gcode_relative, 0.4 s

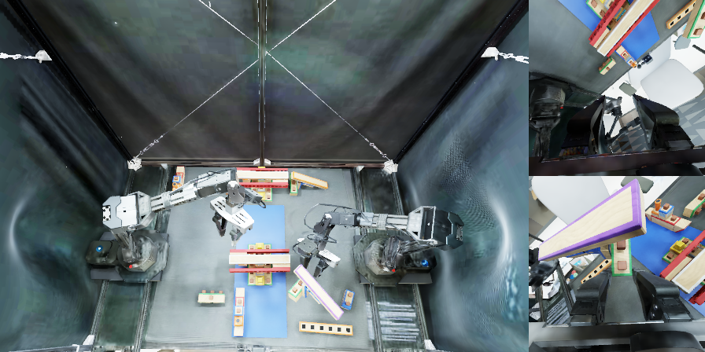R -92 -165 170, -78 32 -54, 56 74 -38, 31. L 0 101 304, -48 8 -87, -61 -74 27, 45. Camera -248 -11 1233, 45 0 -89, 1 -100 1

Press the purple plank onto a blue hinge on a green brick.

T1 G91 G1 X48.0 Y-4.2 Z-43.1 A6.4 B-11.2 C16.8 S0.0
T2 G91 G1 X-3.3 Y0.8 Z-9.5 A-1.9 B-1.5 C1.1 S45.8
